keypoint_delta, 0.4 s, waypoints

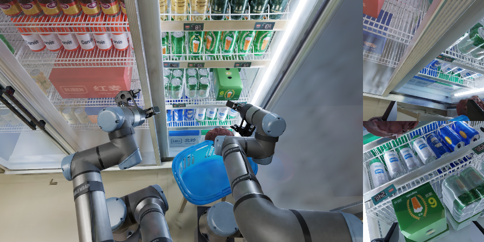R 279 821 616, -18 64 75, -91 -40 12, 88. L -130 777 525, 22 78 58, 91 -39 18, 87. Camera 984, 2 84 54, 100 -2 0

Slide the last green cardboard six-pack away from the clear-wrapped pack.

R482446444516511479516521497 L499500500504497502497502499
